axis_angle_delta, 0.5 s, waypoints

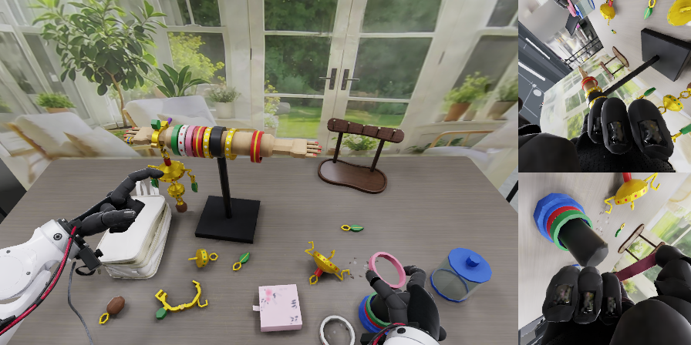R 350 -267 141, 85 34 -40, -25 93 26, 69, tips -44 -107 210, -29 -193 207, -10 -117 108, 4 -115 106, 15 -113 96. L 436 199 258, -11 -99 4, 99 -11 -8, 93, tips -66 102 194, -46 217 193, -8 129 111, 4 125 96, 20 119 86. Camera 87 -21 690, 73 2 -68, 2 -100 -1

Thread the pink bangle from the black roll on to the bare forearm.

right position: 6.5 2.6 5.0; rotation: 0.91 -0.37 0.19 20.8; gripper: 6.2; thumb: -0.1 0.0 0.0; index: 0.0 0.0 0.0; middle: 0.0 0.0 0.0
left position: 0.0 0.1 0.1; rotation: 0.72 0.70 -0.06 0.1; little: 0.0 0.0 0.0
